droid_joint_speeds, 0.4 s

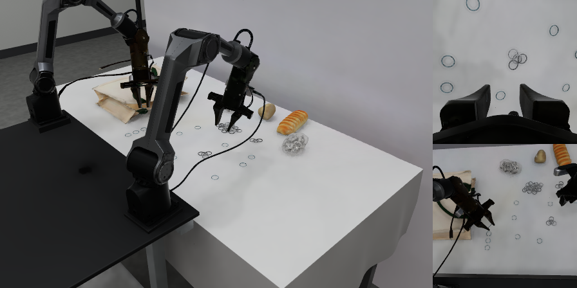R joints 8 123 -86 19 65 -20, 368 -144 121, -12 25 -96, -40 88 28, 36. L joints -12 111 -61 -28 58 -41, 270 157 110, -24 -41 -88, -75 65 -10, 21. Camera -383 -967 727, 56 64 -52, 75 -66 0

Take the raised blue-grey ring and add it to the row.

[-0.06, 0.34, -0.19, -0.55, -0.25, 0.04, 0.63, -0.42, 0.19, -0.04, 1.07, -0.38, -0.18, 0.86]
